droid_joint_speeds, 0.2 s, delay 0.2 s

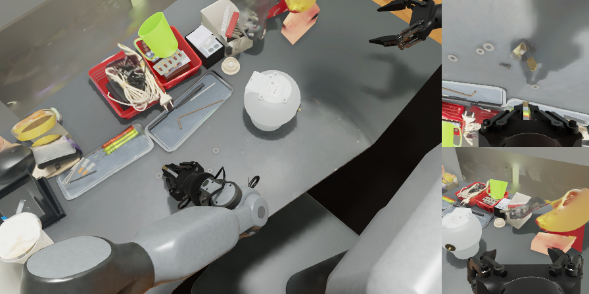R joints 84 -73 -86 117 3 -30 -78, 308 -451 220, 76 30 -58, 39 -92 3, 89. L joints -13 -66 105 -104 73 41 66, 475 87 53, 76 0 -65, -8 99 -9, 11. Camera 169 229 973, 25 -27 -93, -74 -67 0

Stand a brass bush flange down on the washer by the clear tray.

[0.00, 0.00, 0.00, 0.00, 0.00, 0.00, 0.00, 0.00, 0.39, 0.01, -0.15, 0.41, 0.43, -0.01, -0.04, 1.00]
